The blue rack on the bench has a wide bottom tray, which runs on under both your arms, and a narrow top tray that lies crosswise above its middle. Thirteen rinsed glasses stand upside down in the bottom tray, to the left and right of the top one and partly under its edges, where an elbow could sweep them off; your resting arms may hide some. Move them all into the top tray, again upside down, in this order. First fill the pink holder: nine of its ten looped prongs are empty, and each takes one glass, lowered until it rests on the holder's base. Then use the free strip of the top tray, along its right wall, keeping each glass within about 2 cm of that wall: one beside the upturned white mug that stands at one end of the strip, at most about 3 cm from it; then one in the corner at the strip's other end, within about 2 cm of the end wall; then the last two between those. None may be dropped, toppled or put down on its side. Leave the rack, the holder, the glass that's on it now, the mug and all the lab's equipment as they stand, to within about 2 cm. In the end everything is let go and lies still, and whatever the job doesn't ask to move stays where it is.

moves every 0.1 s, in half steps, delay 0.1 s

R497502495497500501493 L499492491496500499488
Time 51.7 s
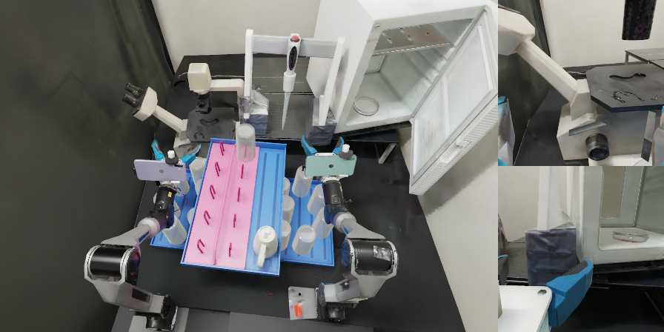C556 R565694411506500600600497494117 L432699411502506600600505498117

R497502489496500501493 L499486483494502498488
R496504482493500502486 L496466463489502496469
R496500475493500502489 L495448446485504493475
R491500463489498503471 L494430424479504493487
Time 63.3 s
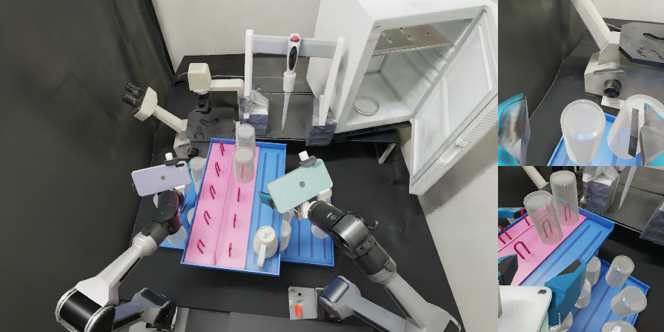C556 R524681344466560573590499543094 L428703385473542587595500530090

R603584418509496491500
R588586426511486485500
R558586441515472480500
R536586455519466475500
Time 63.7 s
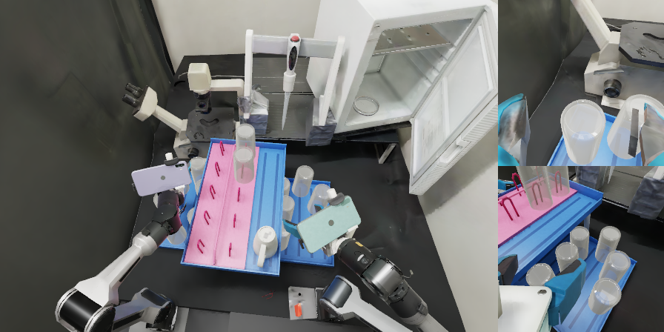C556 R539695330464558574587492549094 L428703385473542587595500530090

R513566473518468478500
R501548484516474484500
R492520493511484493500
R492504499507492498500
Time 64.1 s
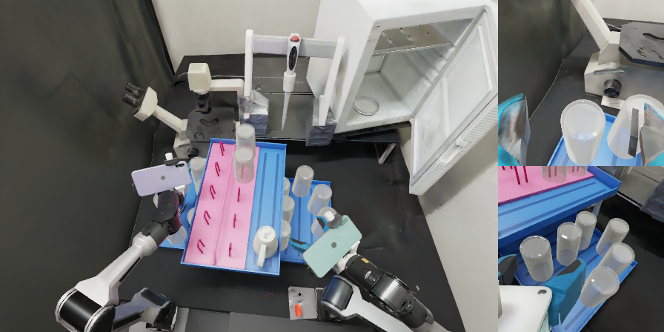C556 R542706326460557572577479560094 L428703385473542587596500530090

R491492501506496502500
R495488503505498504500
R497490503
R494490504
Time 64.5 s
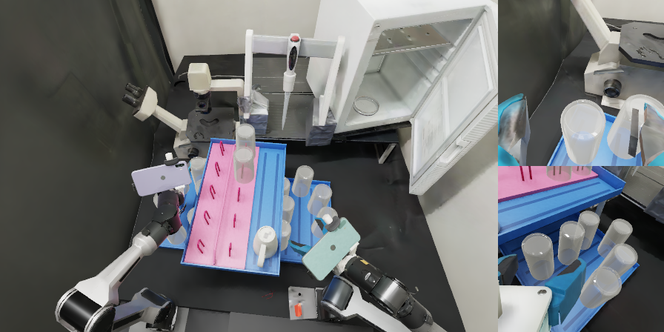C556 R541706326459556572577479561094 L428703385473542587596500530090

R496492505
R497494503
hold
hold
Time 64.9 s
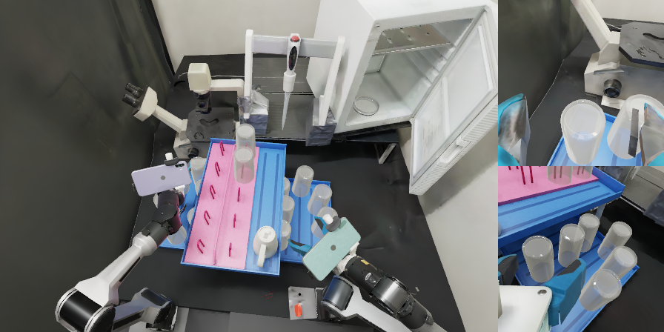C556 R540705326458555572576478561094 L428703385473542587596500530090

hold
hold
R494510500502496501500
R485518501506492502500
R465534503509490511500
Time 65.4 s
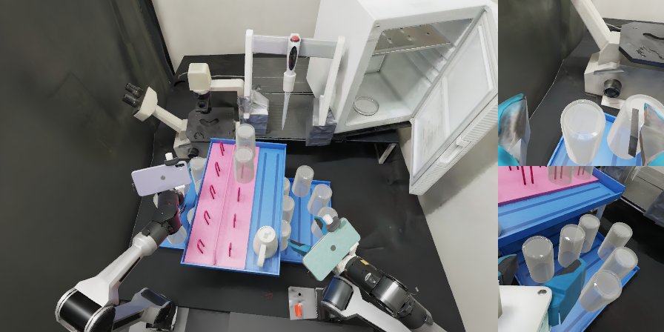C556 R540706326457554572575478562094 L428703385473542587596500530090

R448544506510490520500
R439542513508498534500
R436536516503506543500
R441528525498512546500
